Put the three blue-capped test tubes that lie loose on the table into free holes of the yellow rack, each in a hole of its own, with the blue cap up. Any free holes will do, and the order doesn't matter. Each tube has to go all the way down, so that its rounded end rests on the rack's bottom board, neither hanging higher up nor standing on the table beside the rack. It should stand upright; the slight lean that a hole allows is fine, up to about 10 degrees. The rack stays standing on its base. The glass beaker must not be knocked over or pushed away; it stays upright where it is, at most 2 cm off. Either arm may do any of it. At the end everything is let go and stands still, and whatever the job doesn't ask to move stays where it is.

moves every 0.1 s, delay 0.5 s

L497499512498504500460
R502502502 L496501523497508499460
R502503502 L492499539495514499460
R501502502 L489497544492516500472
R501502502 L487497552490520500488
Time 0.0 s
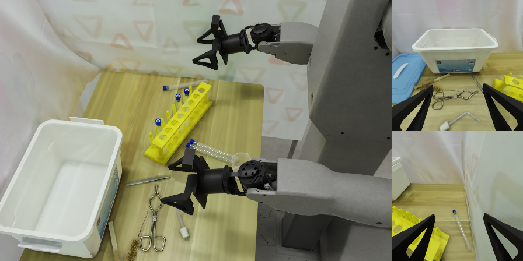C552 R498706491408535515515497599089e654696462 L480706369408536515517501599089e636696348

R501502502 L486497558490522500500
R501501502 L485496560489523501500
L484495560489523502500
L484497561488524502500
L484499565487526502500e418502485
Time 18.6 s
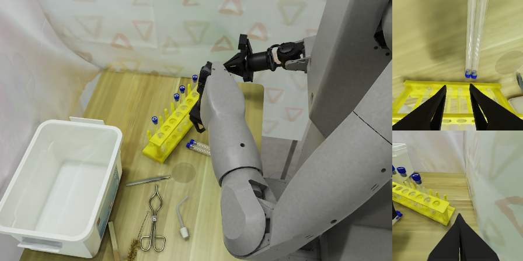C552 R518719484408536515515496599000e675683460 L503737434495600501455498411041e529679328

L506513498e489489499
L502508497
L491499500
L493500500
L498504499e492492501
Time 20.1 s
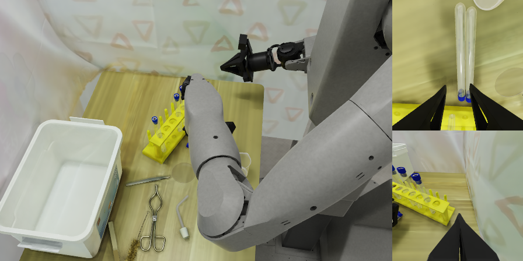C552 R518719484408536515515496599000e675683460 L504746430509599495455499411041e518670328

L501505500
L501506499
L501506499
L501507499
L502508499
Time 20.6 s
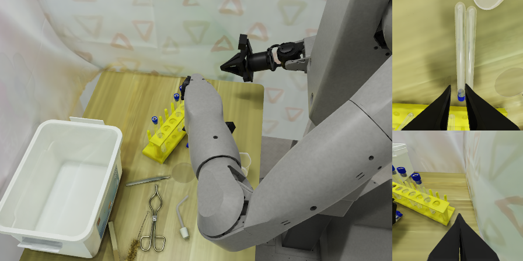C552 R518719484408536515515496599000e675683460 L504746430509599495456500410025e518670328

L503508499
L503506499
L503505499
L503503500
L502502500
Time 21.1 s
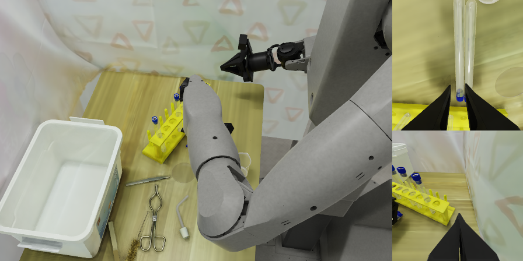C552 R518719484408536515515496599000e675683460 L502748430509600496456500410025e518670329

L502502500
L502502500
L502502500
hold
hold
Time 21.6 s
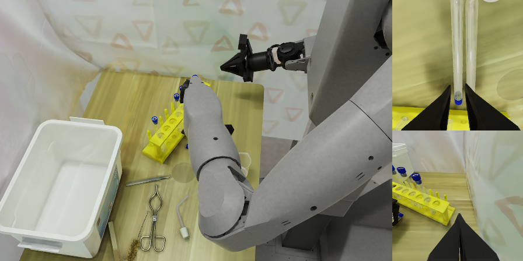C552 R518719484408536515515496599000e675683460 L503749430509599495456500410025e519670329

hold
hold
L500501500
L500503500
L500503500
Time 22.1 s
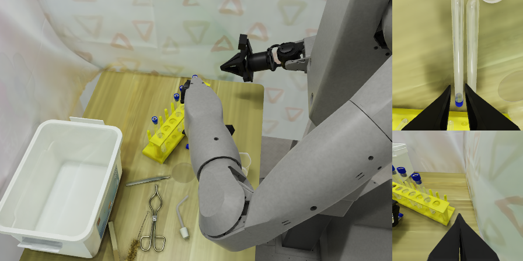C552 R518719484408536515515496599000e675683460 L503750430509599495456500410025e519671329

hold
L501500500500500500475
L501499501500500500475
L501500500500500500487
L500500500500500500487
L500500500500500500487
L499487501
L497473501
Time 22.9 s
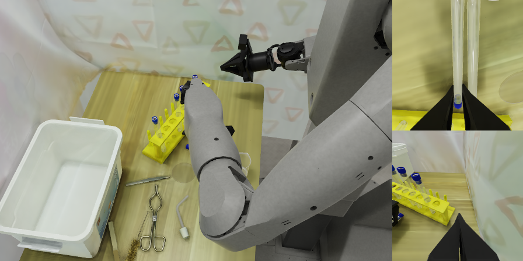C552 R518719484408536515515496599000e675683460 L503750430509599495456499410014e519671329

L500464506507503503490
L498459513515505508490
L497462506520506514490
L499467500522506517490
L497467496523507518490
L496467494522507518490
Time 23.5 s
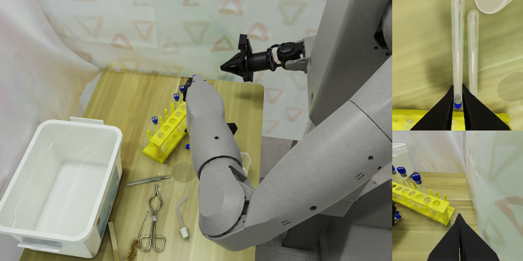C552 R518719484408536515515496599000e675683460 L506744433509600498454503411014e520670326

L491465494521508518490
L488462496521509518490
L482462495521511518490
L479464493521511518490
L474466491520511519490
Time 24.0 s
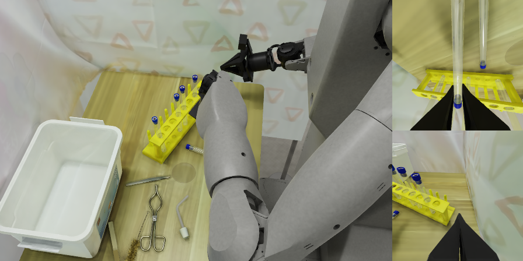C552 R518719484408536515515496599000e675683460 L504724437482591539438520424014e524664309

L469466491519511520490
L468470494518511519490
L467473496518511518490
L471480499516511516490
L476484502514510515490
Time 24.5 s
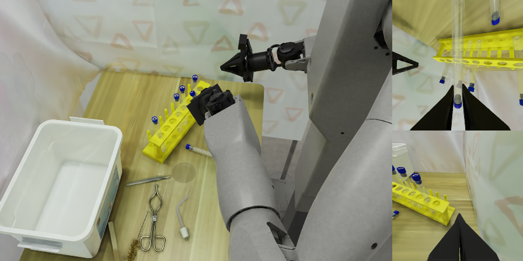C552 R518719484408536515515496599000e675683460 L497705438470559576417523449014e531656292

L481491503512508512490
L485495504511507510490
L490505503507504506490
L493512501503501503490
L498509501
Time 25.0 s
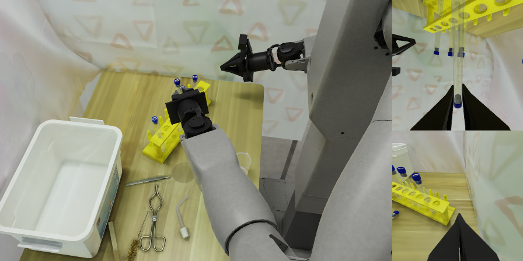C552 R518719484408536515515496599000e675683460 L485694436476524594404508474014e532651287

L501503501
Le497496500
L499498500e497496500
hold
L496495500
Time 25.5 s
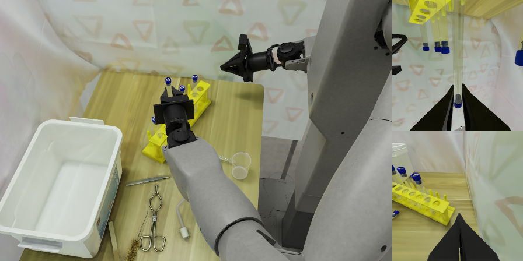C552 R518719484408536515515496599000e675683460 L480695437481511597402500481014e531653290

L498498500
hold
hold
hold
hold
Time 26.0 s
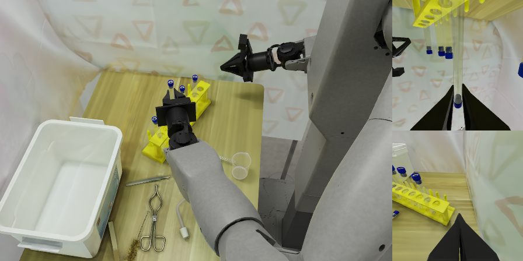C552 R518719484408536515515496599000e675683460 L481696438481511598402500481014e531653290

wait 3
L500501500
L501503501500500501490
L501505501
L501508501
L501509500
L501509500e496499503
L502506501e496498502
L502504501
L497497501
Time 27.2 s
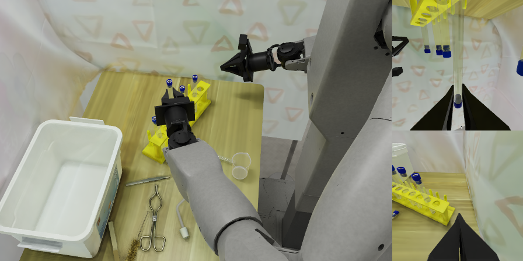C552 R518719484408536515515496599000e675683460 L480696438481511598402500481014e530653290

L497497501
L499499501
hold
hold
hold
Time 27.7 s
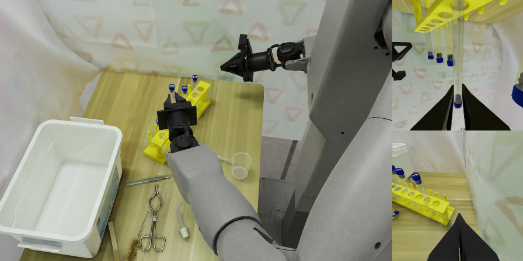C552 R518719484408536515515496599000e675683460 L481700438481511598402500481014e530653291

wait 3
L502508500
L504517501
L504527501
L504534501
L504534500
L503529500
L502521500
